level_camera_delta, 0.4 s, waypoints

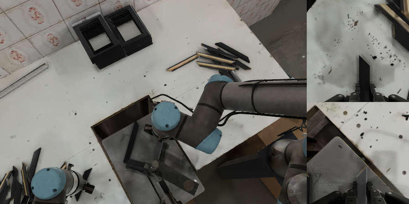R 32 953 171, 0 100 0, 97 0 -24, 19. L -259 961 1, 0 100 0, -93 0 36, 19. Camera 971, 0 95 31, 100 0 0

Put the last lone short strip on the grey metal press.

R502485506500500500521 L534444532500467500482
